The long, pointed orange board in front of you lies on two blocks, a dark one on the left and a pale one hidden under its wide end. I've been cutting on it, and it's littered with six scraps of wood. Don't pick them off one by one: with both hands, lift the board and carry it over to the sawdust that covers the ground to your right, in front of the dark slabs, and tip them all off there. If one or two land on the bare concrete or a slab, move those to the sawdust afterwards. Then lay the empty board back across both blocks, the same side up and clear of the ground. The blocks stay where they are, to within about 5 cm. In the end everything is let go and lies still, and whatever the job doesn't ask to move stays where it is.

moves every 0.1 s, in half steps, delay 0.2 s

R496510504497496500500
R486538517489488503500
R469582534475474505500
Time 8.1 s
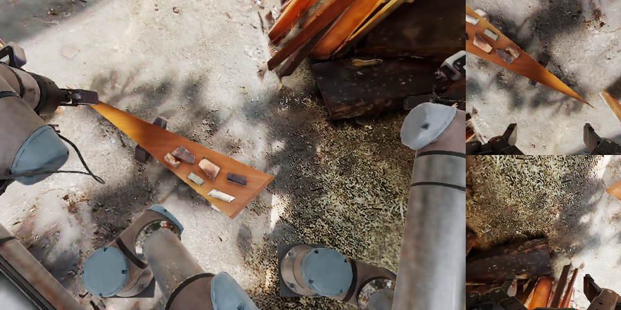C568 R623640341498587548400499498087 L414641339501588548400503498088

R444634549459456510500
R419684557443440514500
R391730557431422521500
R408688543442436518500
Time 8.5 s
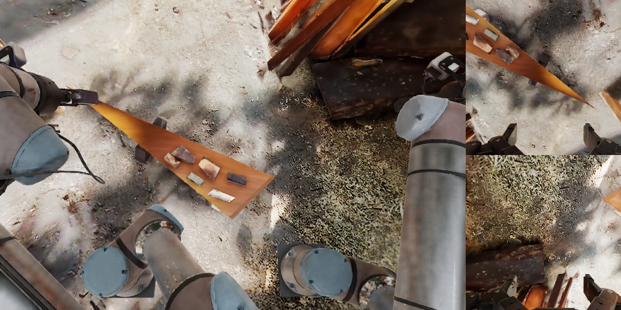C568 R619651346491592537401495486087 L414641339501588548400503498088

R388712529435426525500
R370730510428420532500
R393686502440434528500
R373706482432426536500
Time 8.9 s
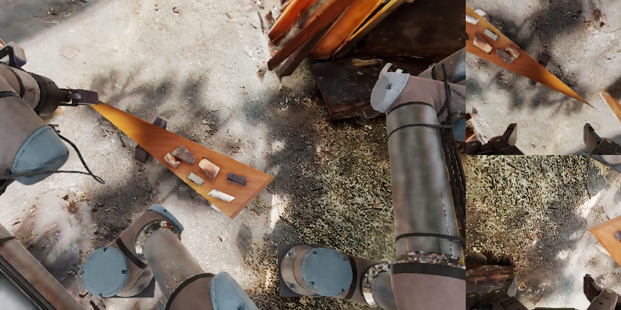C568 R606677351476597505410479461087 L414641339501588548400503498088

R359716457423420545500
R384672460438436536500
R372682438429432545500
R366682418423434553500
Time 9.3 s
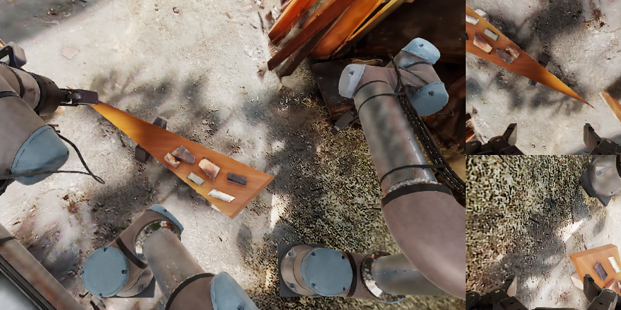C568 R591702349465588468431453445087 L414641339501588548400503498088

R358686396415434559500
R389644413432450548500
R393632403430456549500
R402616400432462548500
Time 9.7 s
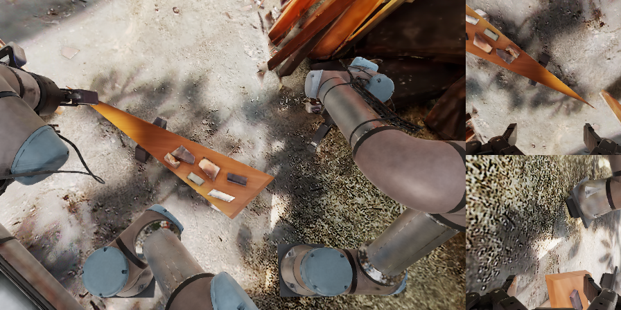C568 R575724339463564433459424450087 L414641339501588548400503498088

R406608396430466549500
R416594400435472545500
R431576413443480536500
R450554435457486528500
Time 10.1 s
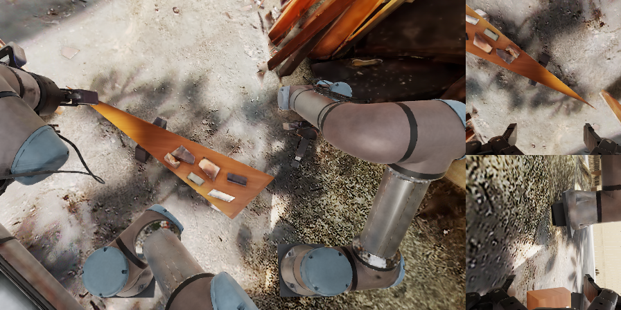C568 R563738327465535413483406469087 L414641339501588548400503498088

R469534457472492517500
R482520476484496510500
R490510487491498506500
R494506494
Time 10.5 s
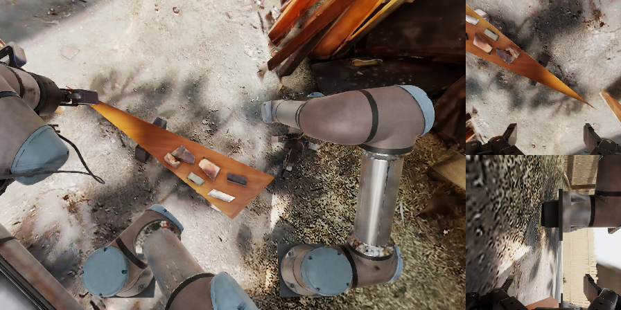C568 R558744320467516407494401485087 L414641339501588548400503498088

R497504497
hold
hold
hold
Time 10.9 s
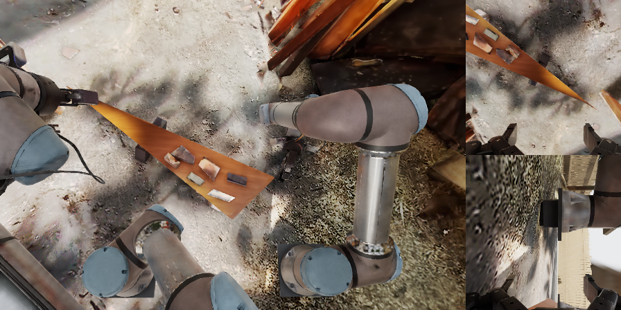C568 R557745319467514407496401487087 L414641339501588548400503498088

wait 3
L494502506499498499500
L480510522500494494500
L457522548499486487500
L430538580497478480500
L402560611496470473500
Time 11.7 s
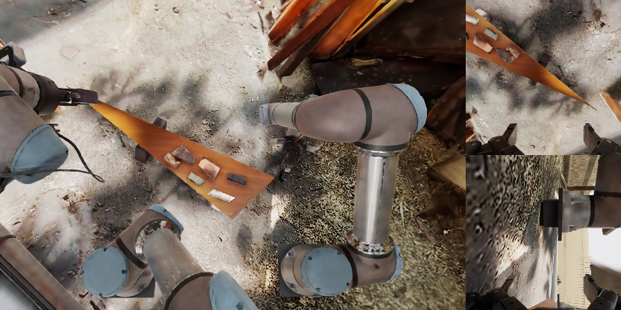C568 R557745319467514406496401487087 L413642341502588547400504496088

L377588638495462466500
L359620659492454460500
L347654673490448456500
L380628635493458465500
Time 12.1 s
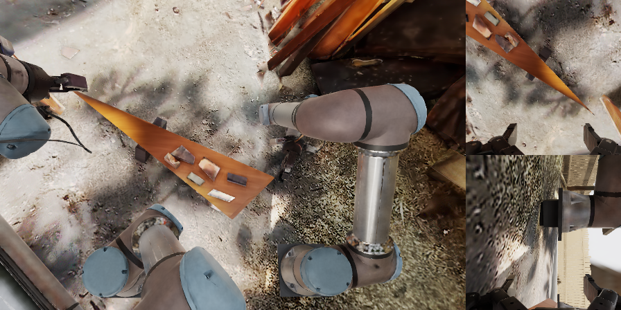C568 R557745319467514406496401487087 L401649354506588546403516483088

L380654638490456462500
L382682636489454460500
L409650607490462467500
L404682611489458466500
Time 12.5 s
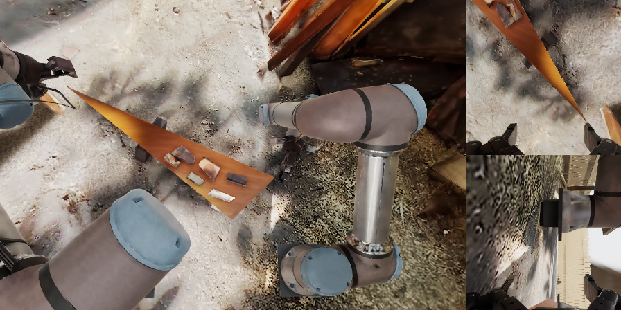C568 R557745319467514406496401487087 L385667372512589544412530464088

L410708608488454462500
L429670584490464470500
L433694583488460467500
L440704576488460467500
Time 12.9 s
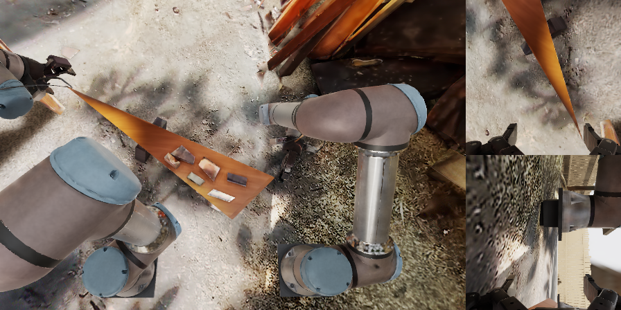C568 R557745319467514406496401487087 L374690386518589543425540447088

L447718569486460466500
L456714560486460469500
L467688546487466473500
L479644532492474480500
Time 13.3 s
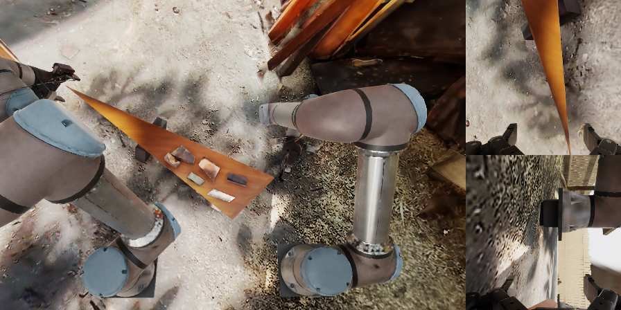C568 R557745319467514406496401487087 L367714394523588541441546434088

L486594520493484487500
L491556511496490493500
L496528507499496496500
L497514503
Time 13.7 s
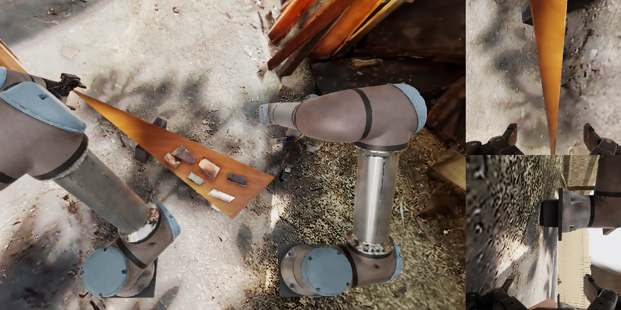C568 R557745319467514406496401487087 L364730398526588540451548427088

L499506501
hold
hold
hold
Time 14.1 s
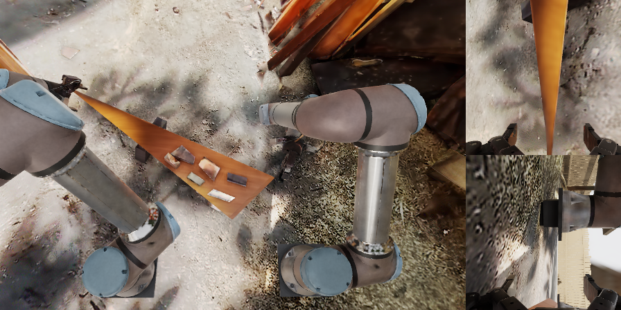C568 R557745319467514406496401487087 L364732398526588540453548426088

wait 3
R492508500500500500469 L503506503500498500461
R483516500500500500469 L503514506500498500461
R473524498500500500469 L504520507500498500461
R473526498 L507522507
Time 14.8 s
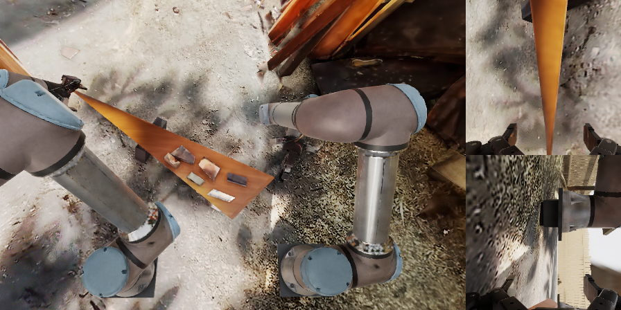C568 R557745319467514407496401486087 L364732399526588541453548426088

R467520501499500499479 L510526507500500500476
R463514505499500499492 L511530509500500500491
R459508510 L513532510
R455506514 L513534513
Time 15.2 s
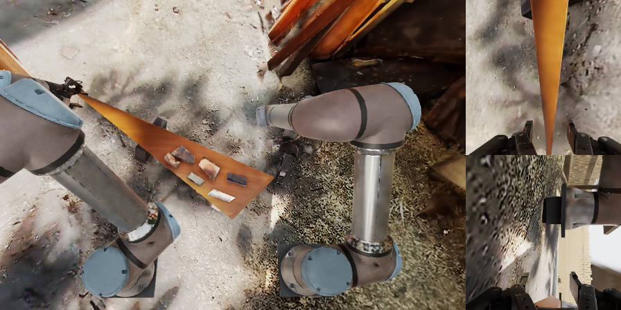C568 R553747319467514406496401487056 L364735400526588541453548426049

R453504515 L514536514
R455504514 L513534513
R456502515 L513532513
R455502517 L513532513
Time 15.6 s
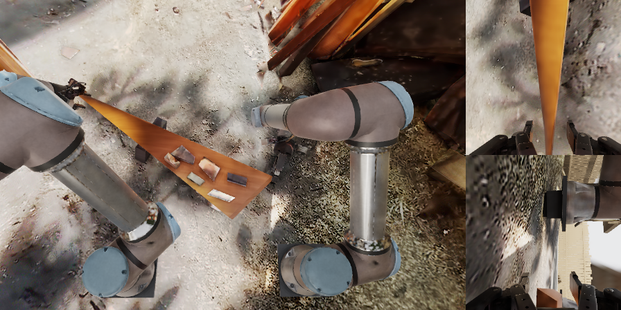C568 R548748320467514406495401487056 L365739401526587541453549426048

R455502517 L511532514
R453502518 L513534516
R452502517 L513534516
R459502515 L510528513
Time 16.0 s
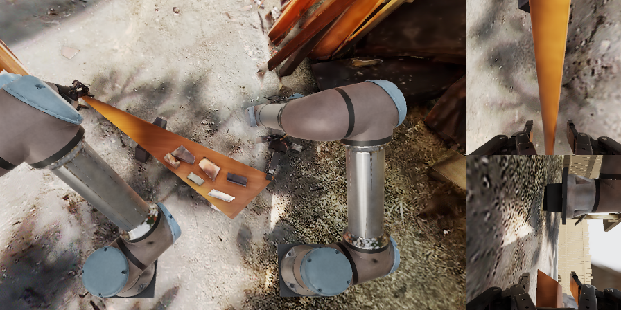C568 R543748322467514406495401487056 L367742403526587541453549426048

R465502512 L508524511
R469502511 L508522509
R476502510 L507516507
R482500507 L506514506
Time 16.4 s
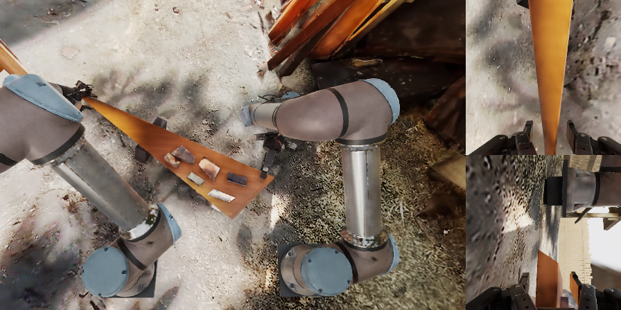C568 R538748324467514406495401487056 L368746404526587541453549426048

R487500504500500500460 L504508504499500501460
R491500503500500500460 L504504501499500501460
R496500501500500500460 L504502501499500501460
hold
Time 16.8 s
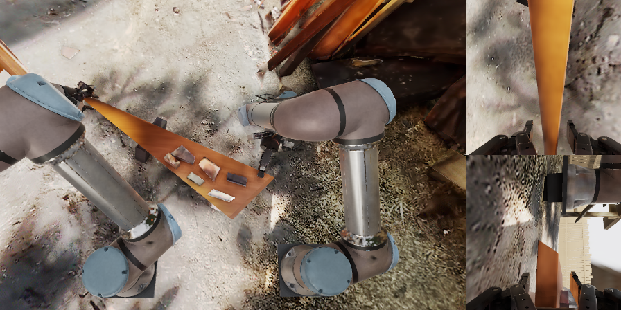C568 R536748325467514407495401487056 L368747405526588541453548426048

R499500501500500500460 L503500500499500499468
R499500501500500500466 L503500500499500499474
R499488501493500501470 L503488500501500499474
R499478501486500506470 L503476500503500497474
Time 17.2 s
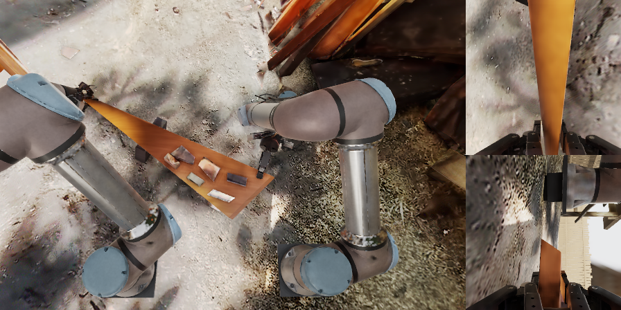C568 R536748325467514406495401487030 L368747405525588541453548426027

R499476501486500506470 L503472500
R499468501484500507490 L500462500506500497490
R499464501484500507490 L500458497
R499460501482500507490 L500454497507500499490
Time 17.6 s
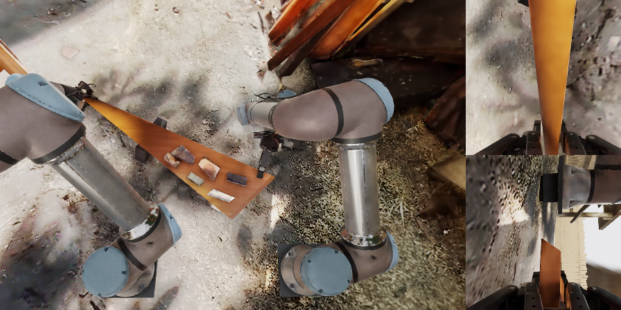C568 R536746325468509406497400492028 L368745405526587541453549426027

R499456501482500507473 L500450497
R499454501482500507474 L501448499506500500490
R500454500482500507475 L500448500504500499490
R500460500484500507490 L500454500
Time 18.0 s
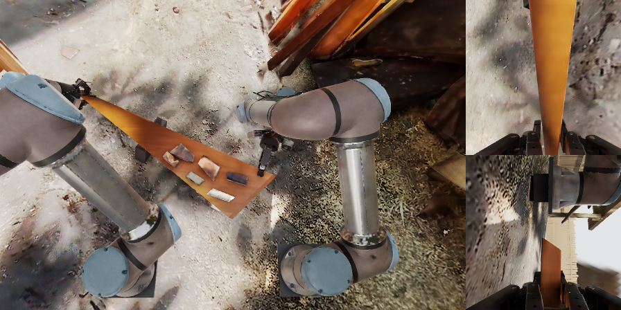C568 R536741325468501405500400499025 L368740405526586543453550427027

R499470499487500504490 L500466500
R499482499491500503490 L500476500
R499490499 L500484500
R499494499 L500490500
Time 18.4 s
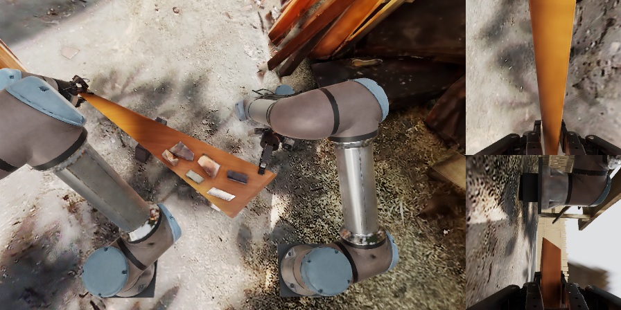C568 R536737325468495405502400505025 L368735405527586544454551428026

L500492500
L500494500
L500494500
L500494500
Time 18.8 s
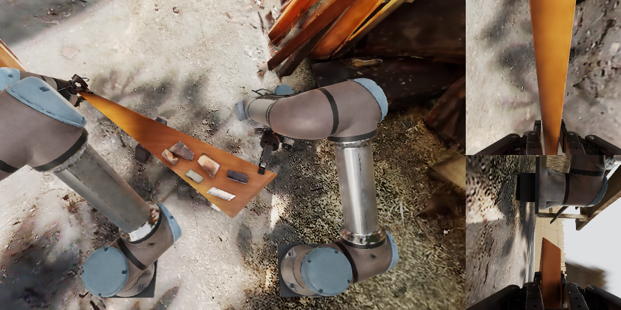C568 R536736325468494405502400506025 L368734405527586544454551428026

L500494500
L500494500
L500494500
L500496500
L500496500
L500496500
L500496500
R506494500501500501490 L504484499506500500490
R511488500504500501490 L510474499506500500490
R517484500 L516464496508500500490
R521480502507500501490 L518458496508500500490
R524478502507500501490 L520454494508500500490
R524478502507500501490 L521452493508500500490
R524476502507500501490 L523452495508500500490
